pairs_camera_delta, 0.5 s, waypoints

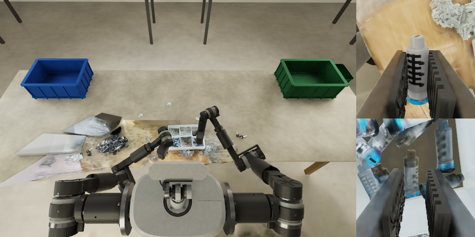R 150 148 1390, 0 58 82, 21 -80 56, 14. L -83 229 1298, -1 58 82, 31 -77 55, 12. Camera 1275, 1 -57 -82

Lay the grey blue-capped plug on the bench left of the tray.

R: position x=+0 y=+4 z=+5 rotation rx=-0.1 ry=-0.3 rz=+0.2 grip=+1 | L: position x=+0 y=-1 z=+0 rotation rx=+0.3 ry=-0.3 rz=+0.5 grip=-10
